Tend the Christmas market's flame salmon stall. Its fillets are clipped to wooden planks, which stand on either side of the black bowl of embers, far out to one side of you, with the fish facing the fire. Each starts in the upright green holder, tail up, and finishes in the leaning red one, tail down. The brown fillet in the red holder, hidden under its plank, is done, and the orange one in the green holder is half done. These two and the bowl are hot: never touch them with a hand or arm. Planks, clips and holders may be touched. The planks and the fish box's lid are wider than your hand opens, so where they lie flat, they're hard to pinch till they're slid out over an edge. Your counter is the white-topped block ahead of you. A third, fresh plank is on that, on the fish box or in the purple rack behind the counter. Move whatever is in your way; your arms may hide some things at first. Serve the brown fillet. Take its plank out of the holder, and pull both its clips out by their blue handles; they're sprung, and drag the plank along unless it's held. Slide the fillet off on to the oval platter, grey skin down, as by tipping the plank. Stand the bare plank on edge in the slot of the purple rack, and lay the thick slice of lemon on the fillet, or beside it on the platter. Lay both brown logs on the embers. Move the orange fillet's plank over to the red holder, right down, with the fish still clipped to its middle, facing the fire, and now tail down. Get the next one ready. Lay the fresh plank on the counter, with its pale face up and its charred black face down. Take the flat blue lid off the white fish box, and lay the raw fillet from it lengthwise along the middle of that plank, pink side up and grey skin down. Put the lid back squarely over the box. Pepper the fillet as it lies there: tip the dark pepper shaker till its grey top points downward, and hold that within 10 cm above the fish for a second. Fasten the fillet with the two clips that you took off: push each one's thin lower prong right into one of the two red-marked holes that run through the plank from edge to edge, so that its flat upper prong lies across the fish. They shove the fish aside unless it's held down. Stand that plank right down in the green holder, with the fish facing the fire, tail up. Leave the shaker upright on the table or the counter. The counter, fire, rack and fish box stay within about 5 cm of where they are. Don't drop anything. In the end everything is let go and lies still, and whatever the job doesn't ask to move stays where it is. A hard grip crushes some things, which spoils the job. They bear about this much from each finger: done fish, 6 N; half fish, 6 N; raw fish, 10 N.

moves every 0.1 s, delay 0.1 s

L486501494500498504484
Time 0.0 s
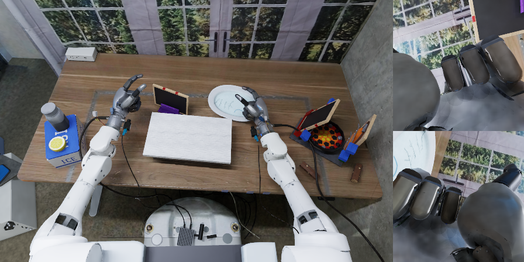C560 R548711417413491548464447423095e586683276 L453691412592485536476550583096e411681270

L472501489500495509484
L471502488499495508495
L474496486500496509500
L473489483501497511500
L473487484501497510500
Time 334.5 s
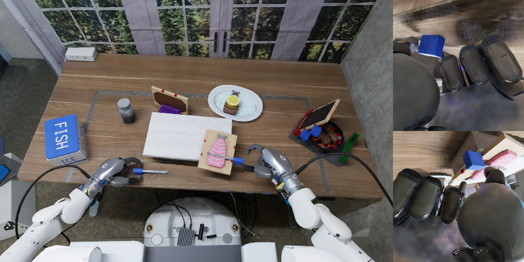C560 R549709342437574526461499408040e616648217 L446741342563577512485497599032e388664237

L500499500500500500493
L500501499500500500493
L500501499500500500493
L500500499500500500493
L500500499500500500494
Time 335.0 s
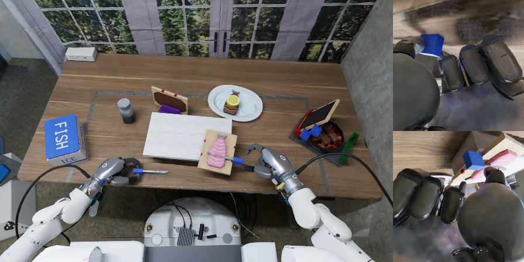C560 R549709342437574526461499408040e616648217 L446741342563577512485497599016e388664237

L500500500500500500495
L500500500500500500495
L500500500500500500495
L500500500500500500495
L500500500500500500507
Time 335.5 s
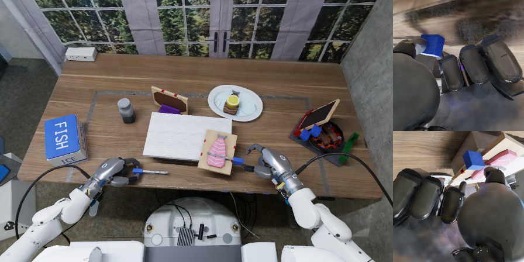C560 R549709342437574526461499408040e616648217 L446741342563577512485497599014e388664237

hold
hold
hold
R493495509500495497466 L499485500500501500490
R485491518501491494466 L499470500
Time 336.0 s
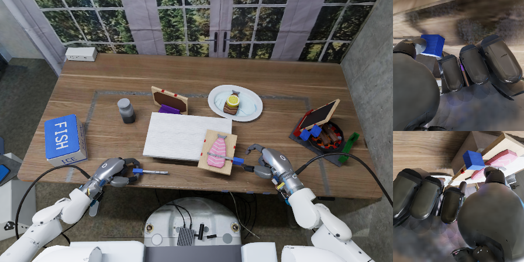C560 R548709342438574525462499407029e617648218 L446740342563577512485497599014e388663237

R482484526503489493492 L498462500501502500490
R480486521503487494506 L499463498501505500490
R481489518503485494500 L498464499501508499490
R486493513503488495500 L499471500502507499490
R487495512503487495500 L503473505502507500490
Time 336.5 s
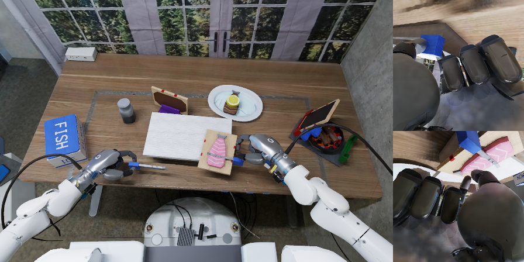C560 R540705351441580514482505402004e622647234 L445722342566575508492496600014e382653237

R484498509503484494500 L510470507501509500490
R491497508503489495500e500506518 L508477508502506500490
R493498506503489495500e498510515 L514482514503505500490e502507509
R489499505503486494500 L522485517501506500490e505514514
R493498507502490495500 L518485516502504499490
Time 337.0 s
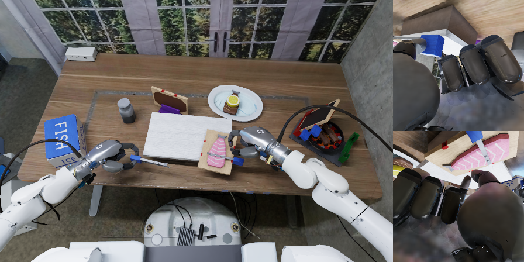C560 R533704353447584504506509401004e624647245 L450713345566575501503496600014e380651242

R495499506502491495500e497510514 L518490520502502499490
R493501502502487493500e495514516 L523497523500503500490
R494498504503490495500 L522495521
R496496507503491495500 L520496526
R495500503502489494500 L521502529
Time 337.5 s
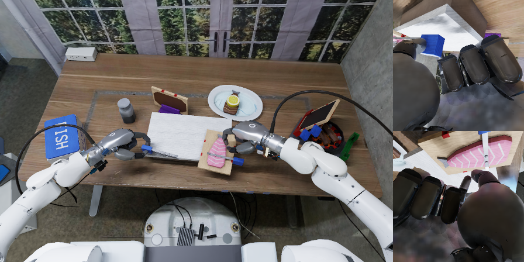C560 R530705354455589498526511404004e623650255 L460711354566575498508495600014e383658250

R496500503502489494500e494511519 L522502531500500500490
R496500504502489493500e493513519 L519502534
R495499504502489493500 L516503536500499500490
R496497505503489494500 L513504535499498500490
R498498504502494497500 L508500522
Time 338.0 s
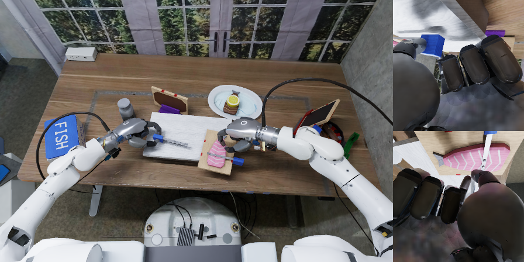C560 R528706354467594492546509412004e621653264 L468715368565576497508497600014e390667260

R498499503501493495500 L510501516
R498502501501489492500 L512505514500499500490
R497499504502490493500 L512504512
R498498505502492494500 L511501506
R498499502501492495500 L510501502
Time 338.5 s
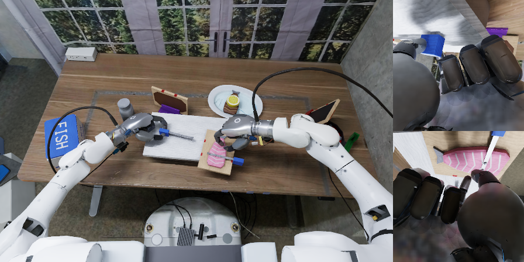C560 R528706354479597490560505420004e618654273 L473717375565576498506498600014e395671266

R498499502501493495500 L510501500
R499499503501494496500 L509500500
R499499502501494496500 L509500500
R500500502501497498500 L506500500
R499500502501493494500 L503499500
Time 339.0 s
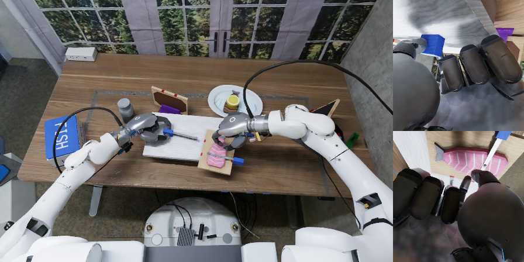C560 R527707354487599489568501427004e615654281 L477718375566576498506498600014e396672266

R500502501500487490500
R498499503501484488500
R498498505501485488500
R498498504501485488500
R500499504501485488500
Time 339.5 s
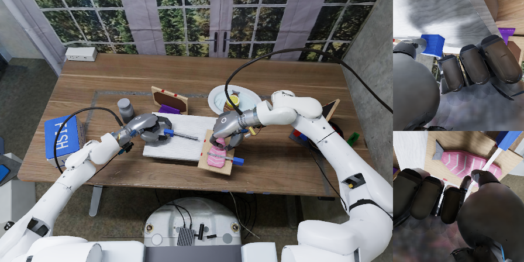C560 R528708354509599488582486445004e609654293 L477718375566575498506498600014e397672266

R499499504501491493500
R499498503500497498500
hold
hold
hold
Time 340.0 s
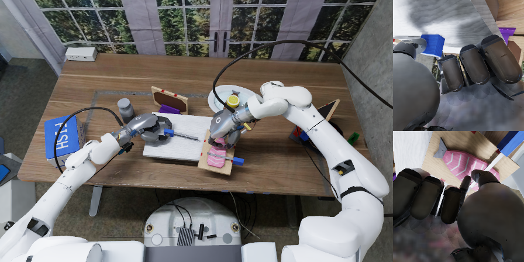C560 R528708354518598490586480453004e605652300 L477718375566575498506498600014e397672266

hold
R500506501 L500501500
R500511501 L501501501
R500511500
R499510499
R499509499e503497500
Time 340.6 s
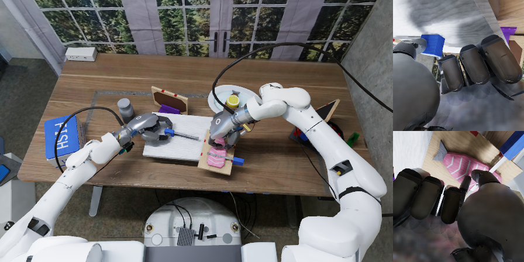C560 R528711355518598491586480454004e604653300 L478718375566575498506497600014e397672266

R500509499e503496499
R503506500
R501504500
R500503500
R500504500
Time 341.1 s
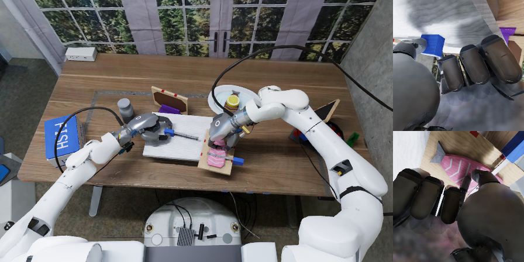C560 R528714355518598490586480454004e604652300 L477718375566575498506497600014e397672266

R500505499
R500504499
R500502499
hold
hold
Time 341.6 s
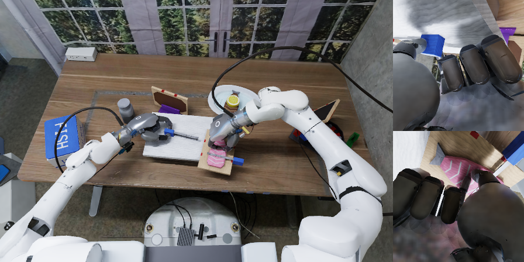C560 R528715355518598490586480454004e604653300 L477718375566575498506497600014e397672266

hold
R500502499
R500502499
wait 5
R500501500
hold
hold
hold
hold
L501501500500499501490
L502501499
L503501497
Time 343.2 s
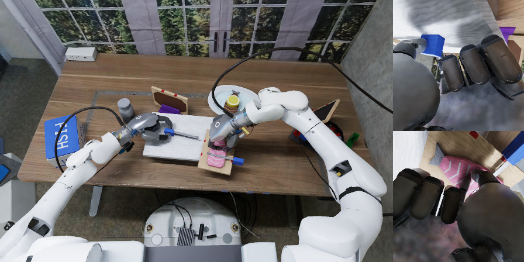C560 R528715355518598490586480454004e604653300 L478718376565576499505497600013e397672266

L503501498
L504501498
L504501498
L505501497
L505501497
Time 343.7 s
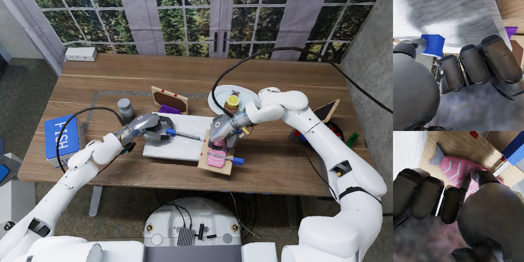C560 R528715355518598490586480454004e604653300 L479718375565576499505497600013e397673266

L505501497
L505501498
L505501498
L505501497
L505501497
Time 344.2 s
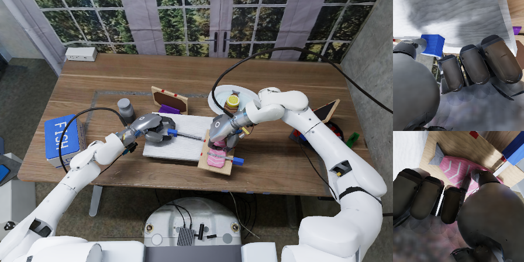C560 R528715355518598490586480454004e604653300 L481718375565576499505497600013e398673265

L505501497
L506501497
L508501496
L505501497
L503501497
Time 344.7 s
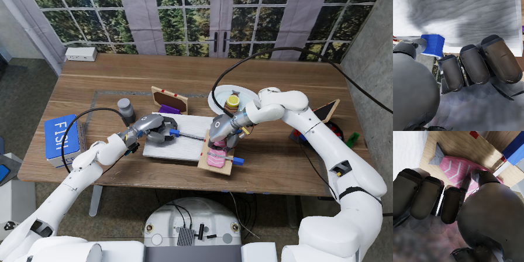C560 R528715355518598490586480454004e604653300 L483718374565576499505497600013e398674265

L501501498
L501501499
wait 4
L510501497
L519501494
L525500492
L526500492
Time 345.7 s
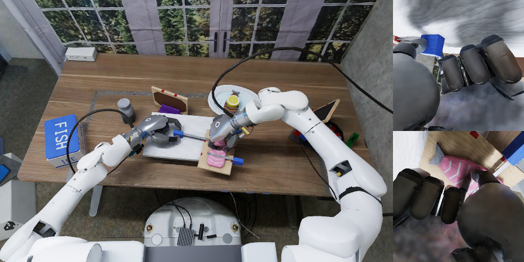C560 R528715355518598490586480454004e604653300 L488718373565576499505497600013e400675264

L526500492
L526500492
L516500494
L514500495
L515500496
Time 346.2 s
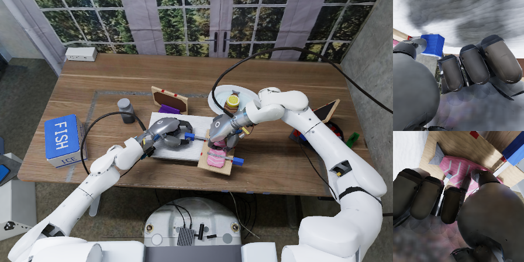C560 R528715355518598490586480454004e604653300 L498718371565576499505497600013e403678264

L517500495
L510500496
L507500497
L508500497
L510500497
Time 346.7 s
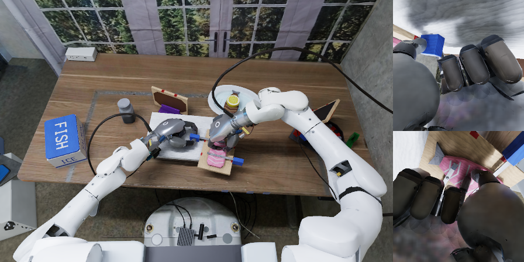C560 R528715355518598490586480454004e604653300 L503718369565576499505497600013e405680263

L508500497
L507500498
L508500497
L507500498
L504500498
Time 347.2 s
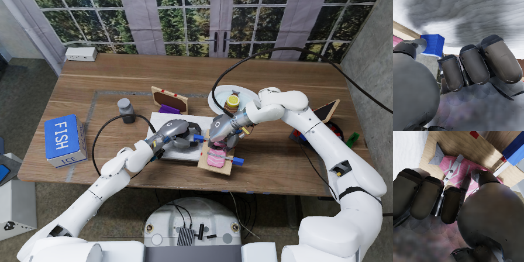C560 R528715355518598490586480454004e604653300 L507718368565576499505497600013e407681263

hold
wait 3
R500489500 L501500499500500500531
R501476500 L501500499500500500531
R507464503501500504500 L491487500500499500521
R513460507500500508500 L480474501
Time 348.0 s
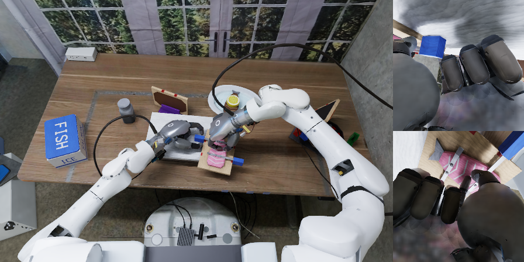C560 R528710354516598489587480454004e605651300 L508718368565576498505498600038e406680263

R518461509499500509500 L472474499498499499500
R518463511500501510500 L470481496496499498500
R516469510500501508500 L473489495496498498500
R516470509499501508500e507482502 L472491491494497496500
R517468508499500509500 L468492486491497495500
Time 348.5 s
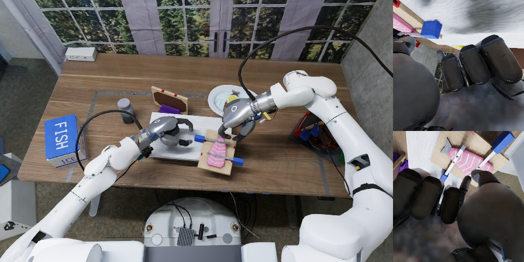C560 R535694356500599486589493455004e610644300 L496708365569572495503504600040e399675258

R517471509499500508500 L468495487492498496500
R517471509499501509500 L468494486491497495500
R518469508499501509500 L467492484489496494500
R517473507499501507500 L471495486491497496500
R510485505500500503500 L472494485490496496500
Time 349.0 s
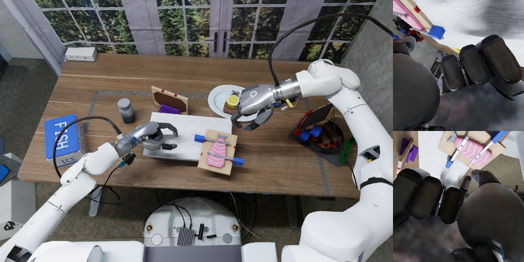C560 R542679359484597482589507455004e611638302 L482704357577562486500522598040e391669248

R503495503e494511502 L471490481487495494500
R499498502 L477494486491497497500
R500497502 L480494485490496497500
R500497501 L479488481486494494500
R500498501 L481488479484494495500
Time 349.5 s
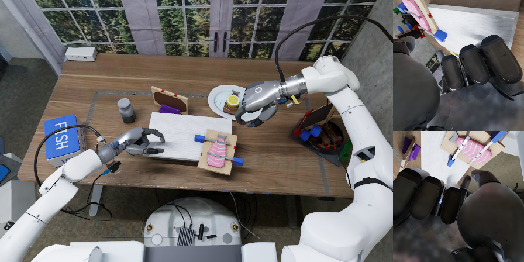C560 R544677359482597482589508455004e609640303 L472699349584550480497541591040e387662239

R500498501 L484489479484494496500
L492489481484494496500
L497490482484493496500
L505492484484493497500
L510493487484493498500
